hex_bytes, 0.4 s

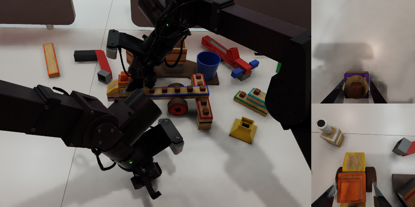R -52 436 474, -55 84 -2, -3 1 100, 50. L -3 519 280, 36 92 17, 43 0 -90, 31. Camera 533, 2 74 68, 100 -2 0

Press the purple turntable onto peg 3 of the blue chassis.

8658066AC7EE80A80C6E6800800800800800800FFF
